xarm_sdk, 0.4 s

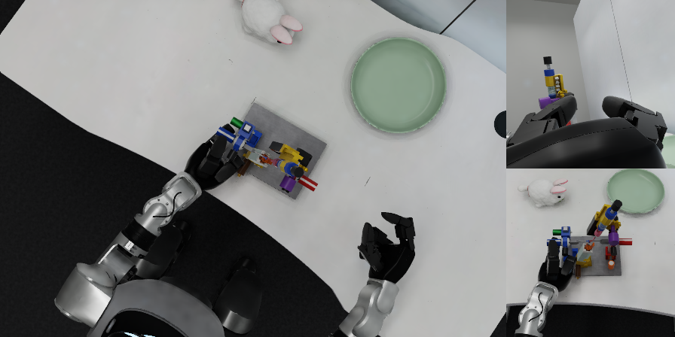R 349 -224 171, 47 78 41, 88 -44 -17, 29, tips -10 56 134, -11 93 132, -47 33 64. L 352 95 137, 72 -17 68, 69 5 -72, 28, tips 6 62 125, 8 99 131, 44 39 55. Camera 242 -26 1392, 6 4 -100, 50 -87 0
right.set_servo_cartesian([349.2, -223.7, 170.6, -22.9, -63.6, -95.6])
right.set_gripper_position(257)
right.move_thumb(-10.3, 55.8, 134.4)
right.move_index(-11.2, 93.1, 131.9)
right.move_middle(-46.7, 32.7, 64.2)
left.set_servo_cartesian([352.2, 95.5, 136.8, -46.8, 8.7, -95.3])
left.set_gripper_position(252)
left.move_thumb(5.7, 62.5, 124.8)
left.move_index(7.9, 99.4, 131.4)
left.move_middle(44.0, 38.6, 54.9)

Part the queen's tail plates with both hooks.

right.set_servo_cartesian([349.2, -223.5, 170.5, -23.0, -63.5, -95.5])
right.set_gripper_position(317)
right.move_thumb(-10.2, 56.4, 134.3)
right.move_index(-11.2, 92.8, 131.9)
left.set_servo_cartesian([351.4, 98.6, 136.5, -46.6, 8.8, -94.7])
left.set_gripper_position(314)
left.move_thumb(5.6, 62.8, 124.7)
left.move_index(7.9, 99.3, 131.4)
